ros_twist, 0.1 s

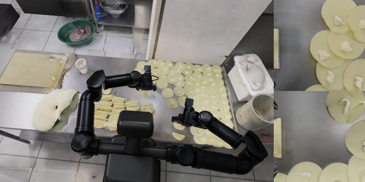R 251 -305 37, 10 -2 -100, -19 -98 1, 97. L 482 -54 36, 16 1 -99, 5 -100 0, 105. Camera -118 -15 1148, 47 2 -88, 8 -100 2

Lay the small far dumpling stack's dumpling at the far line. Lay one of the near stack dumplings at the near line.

right_twist: {linear: {x: 0.000, y: 0.000, z: 0.000}, angular: {x: 0.00, y: 0.00, z: 0.00}}
right_gripper: {position: 0.098}
left_twist: {linear: {x: 0.023, y: 0.053, z: -0.007}, angular: {x: 0.06, y: -0.08, z: 0.15}}
left_gripper: {position: 0.104}
